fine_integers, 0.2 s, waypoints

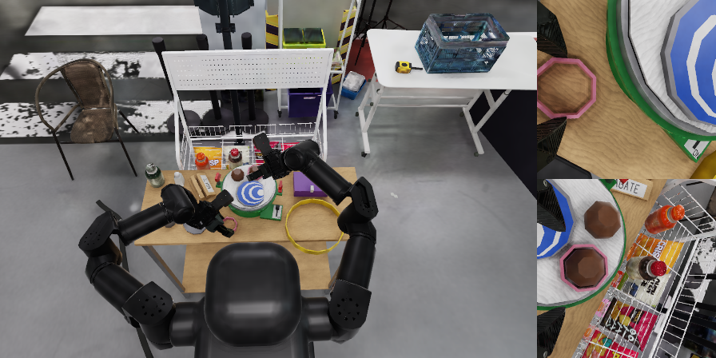R 616 -17 246, 47 28 -84, 52 -85 1, 83. L 437 118 111, 25 -34 -91, -81 -59 0, 67. Camera -147 -31 1361, 54 -1 -84, -2 -100 1
61612,-1709,24579,-27735,-7824,-8223,8345,43741,11769,11053,25708,-13128,5680,6730

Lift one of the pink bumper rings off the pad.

61572,-1678,24514,-27727,-7837,-8225,8278,43749,11939,10864,25759,-13113,5630,6136
